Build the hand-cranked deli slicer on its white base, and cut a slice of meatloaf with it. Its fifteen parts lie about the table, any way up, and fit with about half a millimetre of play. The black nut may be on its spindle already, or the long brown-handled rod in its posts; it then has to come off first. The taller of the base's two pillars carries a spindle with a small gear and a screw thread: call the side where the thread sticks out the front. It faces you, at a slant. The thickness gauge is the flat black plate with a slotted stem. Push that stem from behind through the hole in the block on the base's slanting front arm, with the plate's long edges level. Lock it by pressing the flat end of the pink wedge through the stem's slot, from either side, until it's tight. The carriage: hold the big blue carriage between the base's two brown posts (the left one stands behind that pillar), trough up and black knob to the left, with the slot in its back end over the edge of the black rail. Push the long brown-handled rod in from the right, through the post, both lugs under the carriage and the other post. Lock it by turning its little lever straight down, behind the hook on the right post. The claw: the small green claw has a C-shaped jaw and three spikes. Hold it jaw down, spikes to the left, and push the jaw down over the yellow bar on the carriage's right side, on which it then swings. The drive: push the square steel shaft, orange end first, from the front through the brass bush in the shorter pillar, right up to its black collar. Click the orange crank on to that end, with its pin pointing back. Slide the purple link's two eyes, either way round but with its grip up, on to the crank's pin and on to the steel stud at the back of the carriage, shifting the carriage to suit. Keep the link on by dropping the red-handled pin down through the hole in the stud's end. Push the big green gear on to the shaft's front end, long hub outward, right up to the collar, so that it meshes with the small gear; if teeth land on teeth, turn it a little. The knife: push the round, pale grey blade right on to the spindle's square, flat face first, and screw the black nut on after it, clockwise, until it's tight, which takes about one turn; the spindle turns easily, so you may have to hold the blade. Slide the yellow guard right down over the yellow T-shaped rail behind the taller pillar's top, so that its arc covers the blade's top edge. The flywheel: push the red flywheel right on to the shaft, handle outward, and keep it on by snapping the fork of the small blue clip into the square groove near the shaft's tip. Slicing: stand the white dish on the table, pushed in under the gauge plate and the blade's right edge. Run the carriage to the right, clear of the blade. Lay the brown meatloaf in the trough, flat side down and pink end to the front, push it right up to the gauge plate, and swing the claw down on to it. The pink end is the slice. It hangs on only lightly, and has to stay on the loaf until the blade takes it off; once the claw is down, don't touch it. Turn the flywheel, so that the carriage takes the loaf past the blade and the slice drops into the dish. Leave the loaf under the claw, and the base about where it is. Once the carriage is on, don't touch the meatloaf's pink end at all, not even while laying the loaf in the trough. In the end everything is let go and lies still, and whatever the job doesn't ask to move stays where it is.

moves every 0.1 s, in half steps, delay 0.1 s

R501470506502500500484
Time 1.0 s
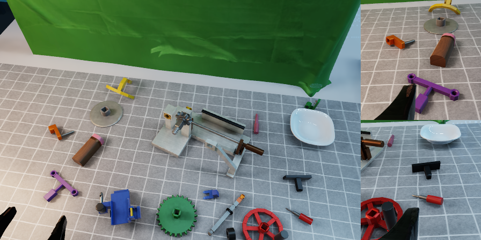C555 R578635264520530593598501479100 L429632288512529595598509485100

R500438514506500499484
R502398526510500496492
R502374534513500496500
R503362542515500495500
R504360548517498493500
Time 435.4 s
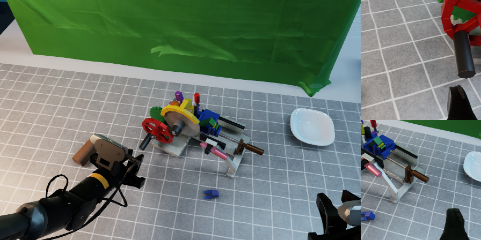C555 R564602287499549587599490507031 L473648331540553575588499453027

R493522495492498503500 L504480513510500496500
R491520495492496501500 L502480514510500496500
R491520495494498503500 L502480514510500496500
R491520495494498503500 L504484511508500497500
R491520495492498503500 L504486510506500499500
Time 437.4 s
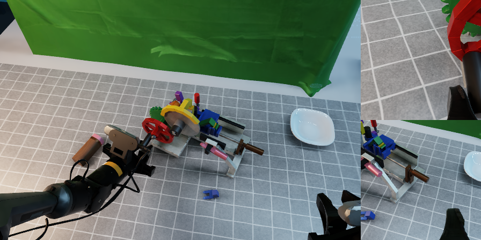C555 R564602287499550587599490507031 L477652340540552576588500453027

R491520495494498503500 L501490506
R491520495494498503500 L503490506
R491520495492498503500 L503490506
R491520495492498503500 L501490506
R491520495494498503500 L503490506
R491520495494498503500 L503490506
R491520495494498503500 L501490506
R491520495494498503500 L503490506
R491520495494498501500 L503490506
R491520495494498501500 L501490506
R491520495494498501500 L503490506
R493520495492498503500 L503490506
R493520495492498503500 L503490506
R491520495492496503500 L503490506
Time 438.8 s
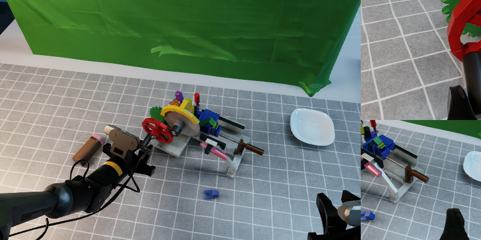C555 R564602287499549587599490507031 L477652340540552576588500453027

R491520495494496503500 L503490506
R491520495494498501500 L503490506
R491520495494498501500 L503490506
R491520495492498503500 L501490506
R491520495492498503500 L501494504
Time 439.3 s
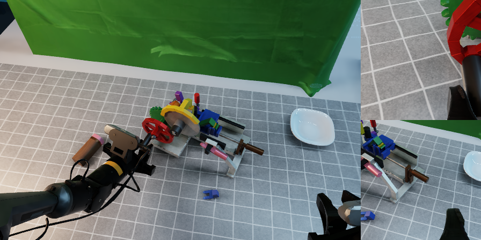C555 R564602287499550587599490507031 L478652341540550576588500453027

R491520495494496503500 L500496502
R491520495494498503500
R491520495494498501500 L500498500500502500495
R491520495494498503500 L500498500500502500495
R491520495492498503500 L500498500500500500490
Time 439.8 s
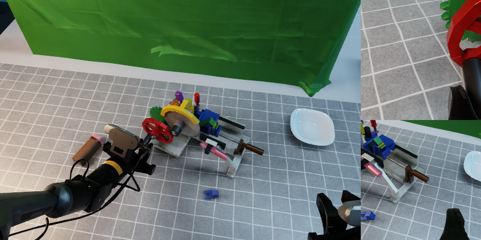C555 R564602287499550587599490507031 L478651341541550576588501453024

R491520495492498501500 L500498500500500498490
R491520495494496501500 L498498500500500498490
R491520495494498503500 L500498500500500498492
R491520495494498503500 L500498500500500500495
R491520495492498503500 L500498500500500500495
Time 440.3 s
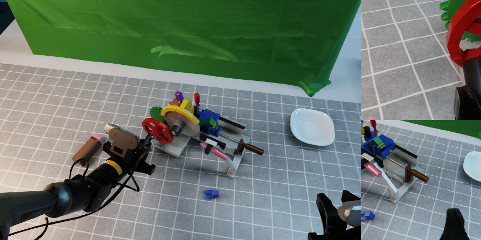C555 R564602287499549587599490507031 L478651341541550576588500452017

R491520495492498503500 L500498500500500500505
R491520495492498503500
R491520495494498503500
R491520495494498503500
R491520495494498503500
R491520495492498503500
R491520495492498503500
R491520495494498503500
R491520495494498503500
R491520495494498503500
R491520495492496503500
R491520495492496501500
R491520495494496501500
R491520495494498503500
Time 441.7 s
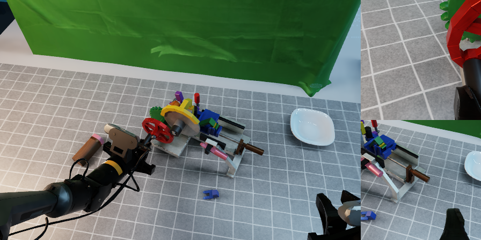C555 R564602287498550587599490507031 L478651341541550576588500452017

R491520495494498503500
R491520495494498501500
R493520495494498501500
R493520495494498501500
R493520495492498503500
R493520495492498503500
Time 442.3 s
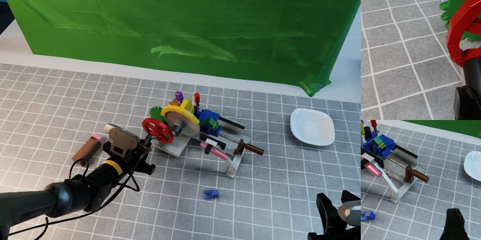C555 R564602287499550587599490507031 L478651341541550576588500452017

R491520495494498503500
R491520495494498503500
R491520495492498503500
R491520495494498501500
R491520495494498501500
R491520495492498503500 L504502499
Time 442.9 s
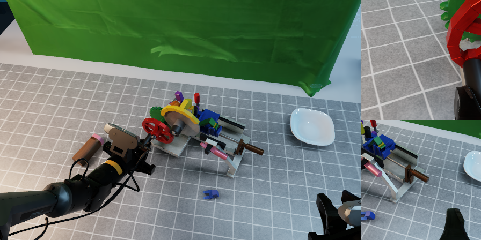C555 R564602287499550587599490507031 L478651341541550576588500452017

R493520495492498503500 L510506498
R491520495494498503500 L510506498
R491520495494496503500 L514508498
R491520495492498503500 L518508497
R491520495494496501500 L522510496
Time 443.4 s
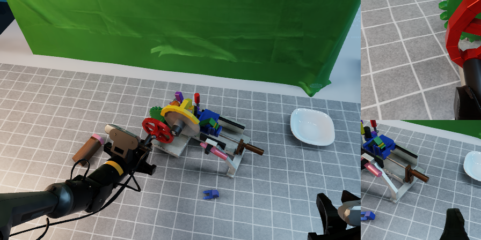C555 R564602287499550587599490507031 L478652341541550576588500453017

R491520495494498503500 L524508496
R493520495494498501500 L524506498
R491520495492498503500 L524504498
R493520495494498503500 L524502498
R493520495494498501500 L524500498
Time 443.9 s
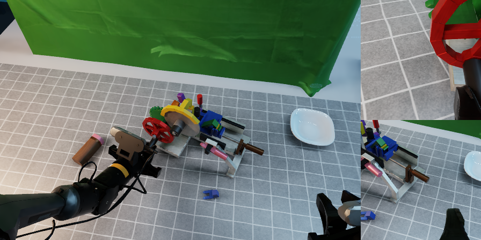C555 R564602287499550587599490507031 L482653339540551576588499453017

R491520495492498503500 L526498499
R491520495492498503500 L526496499
R491520495494498503500 L526496499
R491520495494498503500 L526494499
R491520495494498503500 L524492498
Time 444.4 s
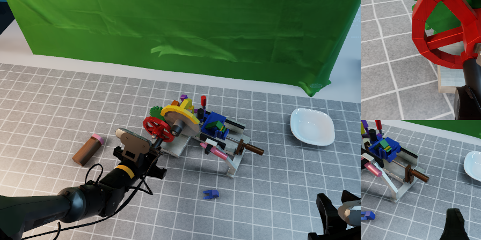C555 R564602287499550587599490507031 L485652338540551576589499454017

R491520495492498503500 L524490496
R491520495492498503500 L524488496
R491520495494498501500 L524486496
R493520495494498503500 L523482494
R493520495494498503500 L523480494
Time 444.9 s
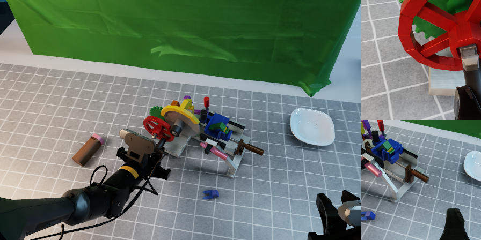C555 R564602287499550587599490507031 L487652337539552576589499454017

R491520495494498503500 L521478494
R491520495492498503500 L520478497
R491520495492498503500 L520476497
R491520495494498501500 L518474497
R491518495494498503500 L516472499
